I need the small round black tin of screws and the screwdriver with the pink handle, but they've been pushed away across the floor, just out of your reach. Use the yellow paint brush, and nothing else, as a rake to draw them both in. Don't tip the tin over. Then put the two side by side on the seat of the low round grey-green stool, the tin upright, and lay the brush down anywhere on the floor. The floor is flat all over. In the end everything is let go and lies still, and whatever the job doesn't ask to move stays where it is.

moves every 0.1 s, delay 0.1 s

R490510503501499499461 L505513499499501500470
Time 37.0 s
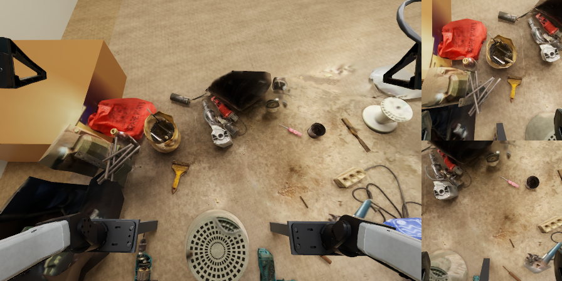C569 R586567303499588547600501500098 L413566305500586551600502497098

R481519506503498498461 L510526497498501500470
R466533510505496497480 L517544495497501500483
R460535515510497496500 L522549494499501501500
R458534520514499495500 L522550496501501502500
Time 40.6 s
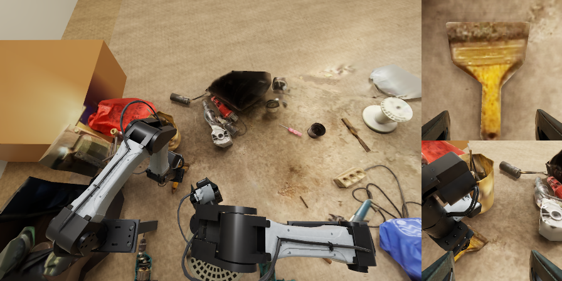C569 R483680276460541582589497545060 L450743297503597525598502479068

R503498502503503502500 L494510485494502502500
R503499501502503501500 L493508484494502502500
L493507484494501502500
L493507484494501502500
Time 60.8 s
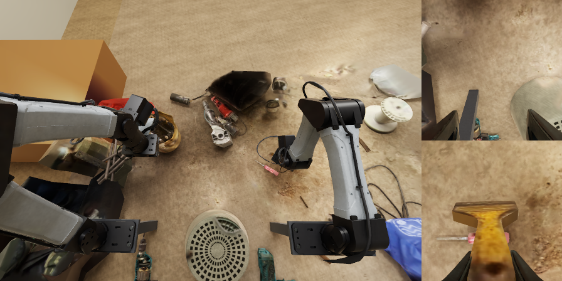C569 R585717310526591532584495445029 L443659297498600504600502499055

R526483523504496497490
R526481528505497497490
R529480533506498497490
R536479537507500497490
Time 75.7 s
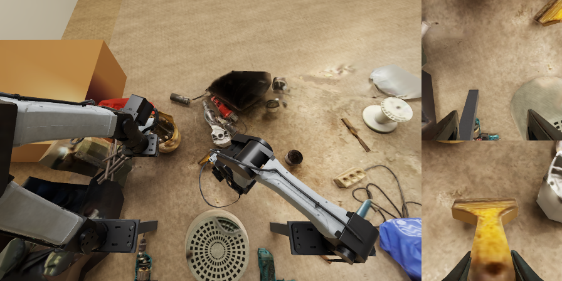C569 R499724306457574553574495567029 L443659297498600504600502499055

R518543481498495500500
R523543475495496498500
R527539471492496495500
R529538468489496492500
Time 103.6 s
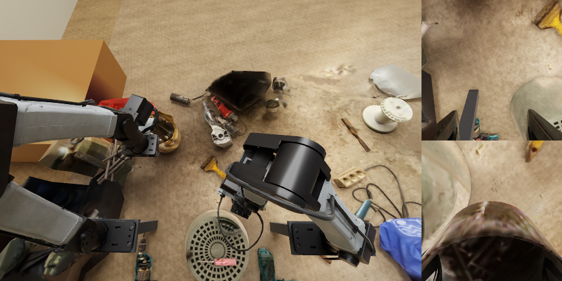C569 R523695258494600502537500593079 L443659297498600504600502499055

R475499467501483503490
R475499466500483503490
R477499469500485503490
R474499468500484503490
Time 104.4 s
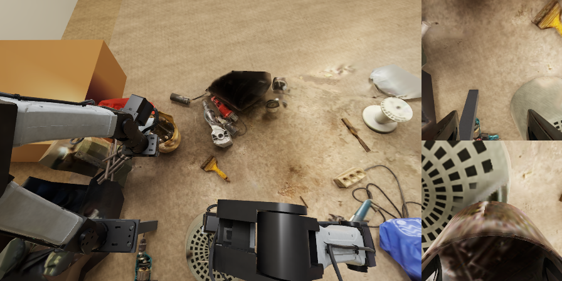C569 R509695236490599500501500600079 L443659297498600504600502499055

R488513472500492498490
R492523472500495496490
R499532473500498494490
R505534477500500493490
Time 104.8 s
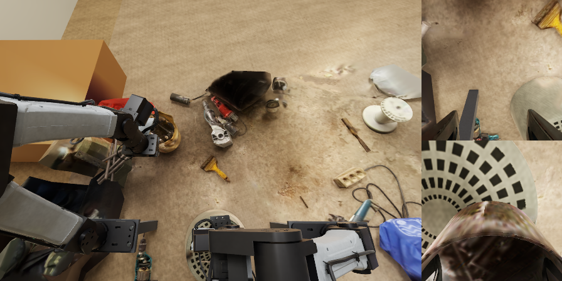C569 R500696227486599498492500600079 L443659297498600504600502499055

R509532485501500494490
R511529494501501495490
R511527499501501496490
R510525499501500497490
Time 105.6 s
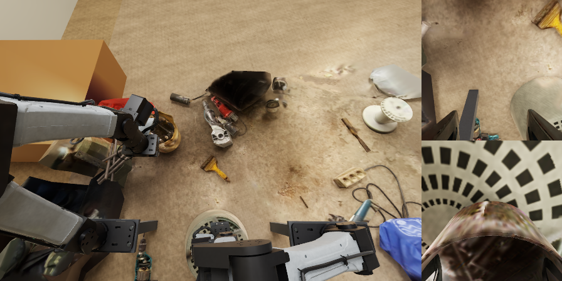C569 R501705223492600498492501600079 L443659297498600504600502499055

R503512498501499500518
R503512498
R505510499
R505507499
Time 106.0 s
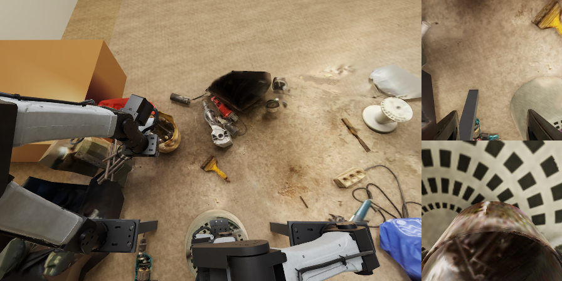C569 R501707222492600498492501600097 L443659297498600504600502499055

R502494500
R500482501
R501466503
R498451504
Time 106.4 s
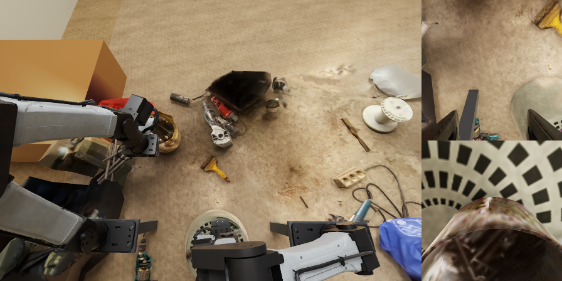C569 R502707222492600499492501600097 L443659297498600504600502499055

R501443512500503501500
R508444521500506499500
R520449534500509497500
R529453544500511495500
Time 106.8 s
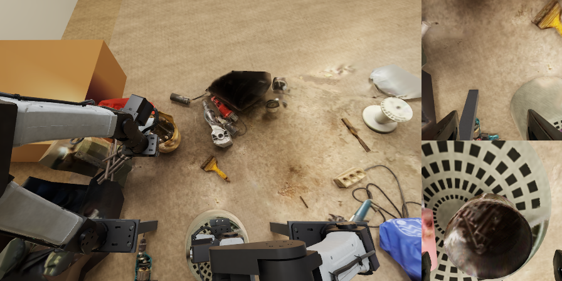C569 R501692225487599499495501600097 L443659297498600504600502499055

R533454547500511494500
R533454546500510495500
R532453543499509495500
R535454542499508495500
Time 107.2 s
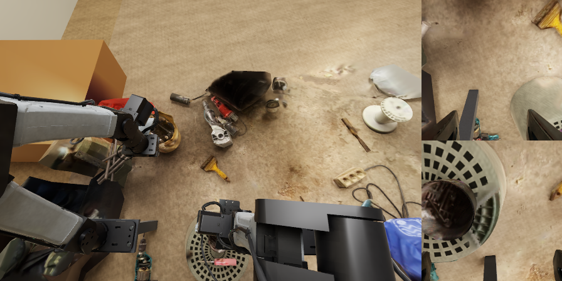C569 R506678241487599502512500599097 L443659297498600504600502499055

R530469526498504494500
R525483509497500494500
R521495496497497493500
R518497493497496494500
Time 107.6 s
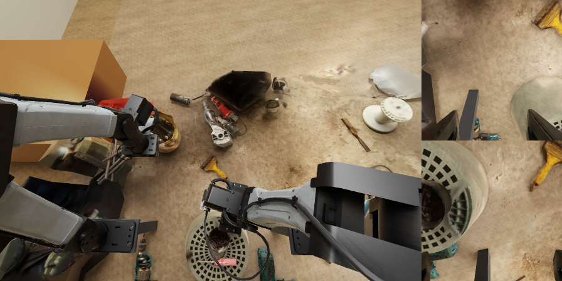C569 R510669251487599504521499598097 L443659297498600504600502499055

R515496494497497496500
R513496495497497496500
R510496496498498497500
R504495497
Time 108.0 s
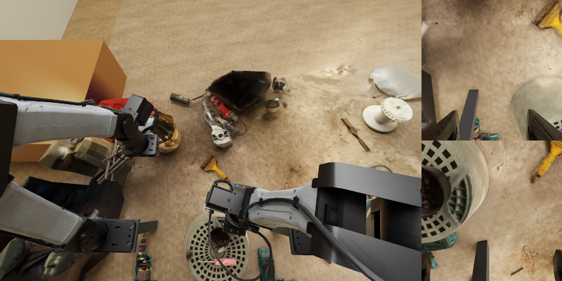C569 R514669250491600502518499598097 L443659297498600504600502499055

R501497498
hold
hold
hold
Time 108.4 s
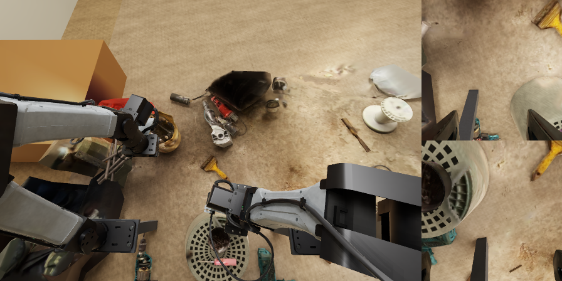C569 R514668250492600502517499599097 L443659297498600504600502499055

hold
hold
hold
hold
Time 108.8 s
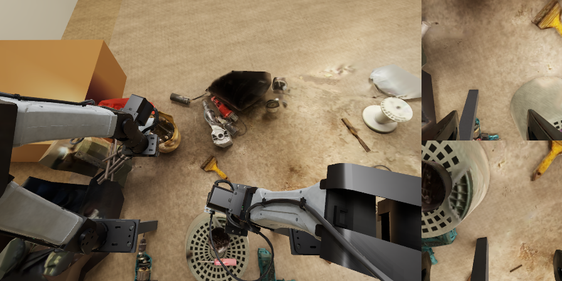C569 R514668250492600502517500599097 L443659297498600504600502499055

hold
hold
hold
hold
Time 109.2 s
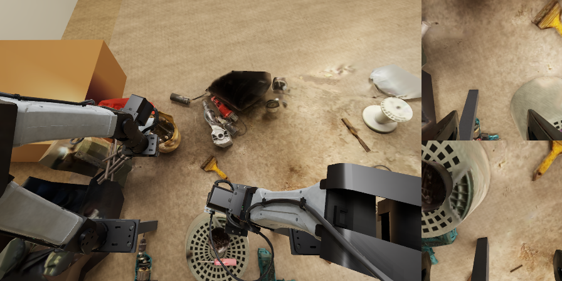C569 R514668250492600501517500599097 L443659297498600504600502499055

hold
hold
hold
hold
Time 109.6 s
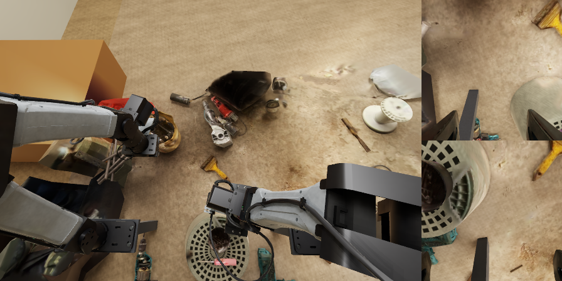C569 R514668250492600501517500599097 L443659297498600504600502499055

done
